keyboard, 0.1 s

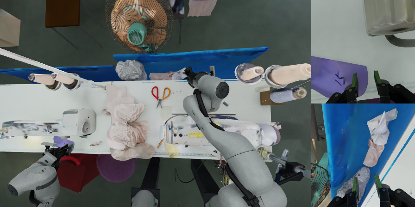R 117 839 228, -33 84 43, 32 53 -79, 36. L -712 857 -262, 1 95 32, 100 -2 3, 36. Camera 902, -10 99 5, 100 10 0

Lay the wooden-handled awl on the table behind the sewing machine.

R> a1 r9 s8 q1 l2 L> d6 r5 s2 i1 q2 l1 x1
